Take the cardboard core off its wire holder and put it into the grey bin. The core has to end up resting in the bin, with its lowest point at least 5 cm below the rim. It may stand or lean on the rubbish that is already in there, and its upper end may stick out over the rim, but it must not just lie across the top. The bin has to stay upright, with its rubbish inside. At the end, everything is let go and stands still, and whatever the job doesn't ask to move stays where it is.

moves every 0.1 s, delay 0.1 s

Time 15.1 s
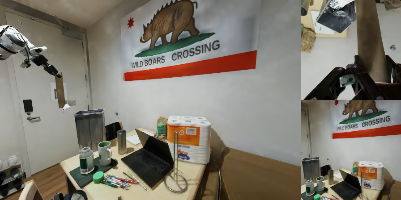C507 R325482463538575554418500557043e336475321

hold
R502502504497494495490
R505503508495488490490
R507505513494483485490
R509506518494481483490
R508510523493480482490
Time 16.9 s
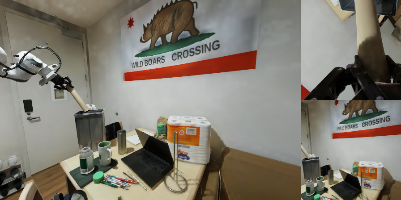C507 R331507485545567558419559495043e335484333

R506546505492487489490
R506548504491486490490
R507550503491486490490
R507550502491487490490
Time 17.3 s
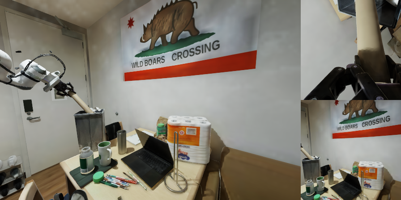C507 R333522487546567558429567479043e335485334

R507548500492487490490
R505538499494490493490
R504533498494491494490
R504528498495492495490
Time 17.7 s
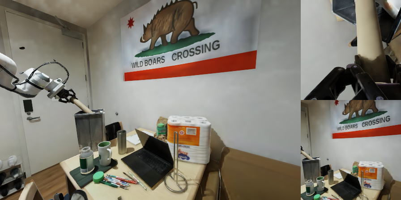C507 R335533488547567557437571469043e336485336

R503525498496492496490
R503522498496493497490
R503520498497494497490
R502516498497495498490
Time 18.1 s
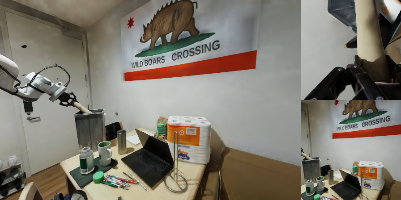C507 R336540488547567557442572463043e336486336

R502514498498495498490
R501513498498496498490
R502513499498496498490
R502514499498496499490
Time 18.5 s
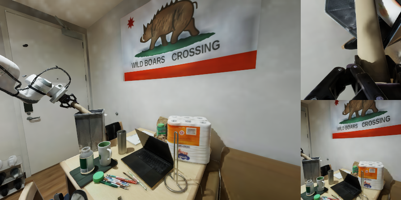C507 R336543488548567557445573460043e336486336

R501511499499496499490
R501508499499497500490
R501506499
R501504499
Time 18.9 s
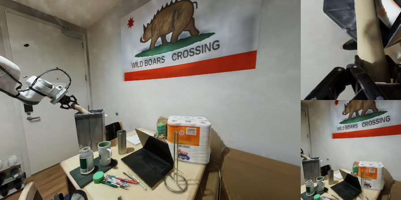C507 R337545488548567557446573458043e336487337

R500504499
R500504499
R500503499
R500502498
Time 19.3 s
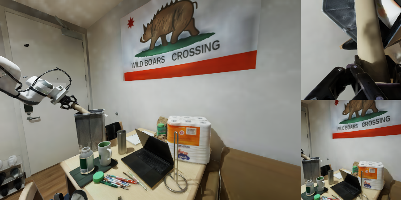C507 R337546488547567557447573458043e337487337

R499501498
R499500498
R499499498
R499498498
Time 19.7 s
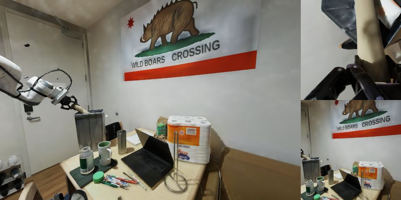C507 R337547488546567557447573457043e337487337

R500498498
R500498498
R501499498
R501499498
hold
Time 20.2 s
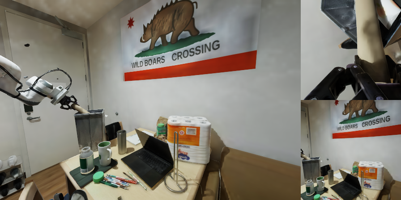C507 R337546488546568558447573457043e337486337

hold
hold
hold
hold
R500499500500500500540
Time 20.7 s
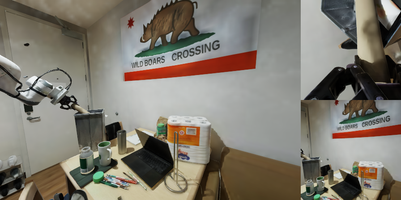C507 R337546487546568557447573457043e337486336

R499499499500500500540
R491487489500500500540
R483475479500500500538
R473461466500500500529
